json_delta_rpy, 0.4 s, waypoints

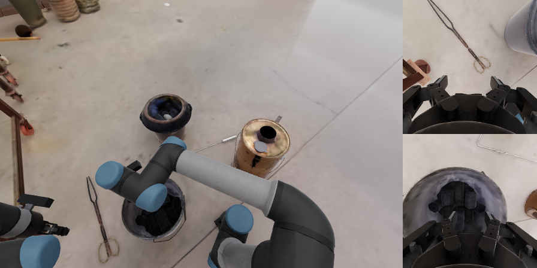R 271 -44 288, 0 -21 -98, -1 -98 21, 56. L 327 299 320, 0 -1 -100, -66 -75 1, 85. Camera -28 -92 1035, 48 -32 -82, -55 -84 0

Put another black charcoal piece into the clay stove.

{"right": {"position": {"x": 3.5, "y": -23.6, "z": -104.3}, "rotation": {"roll": 0.1, "pitch": 0.0, "yaw": 0.0}}}
